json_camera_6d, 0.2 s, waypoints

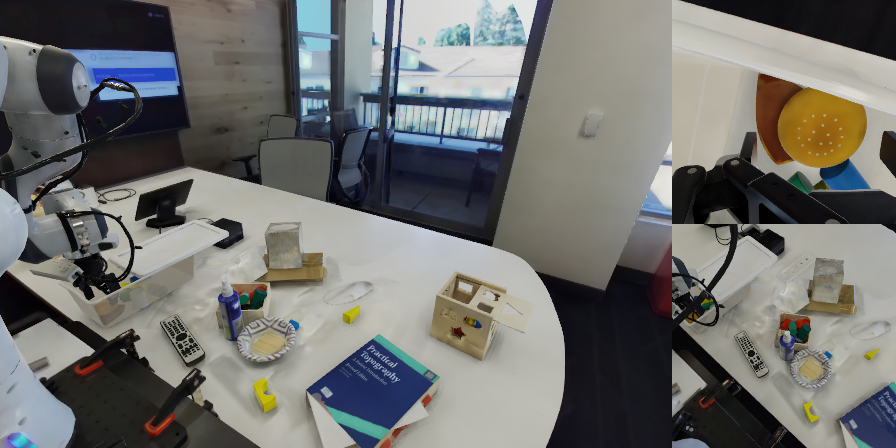R -689 230 963, 2 91 42, -96 -10 27, 88. Camera 669, 0 -90 -43
{"arm": {"position": [-0.689, 0.230, 0.963], "rotation": [-0.284, 0.408, -0.867, -0.959, -0.103, 0.266], "gripper": 0.088}}

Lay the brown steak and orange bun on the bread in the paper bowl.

{"arm": {"position": [-0.690, 0.249, 0.980], "rotation": [-0.289, 0.415, -0.863, -0.957, -0.111, 0.268], "gripper": 0.088}}
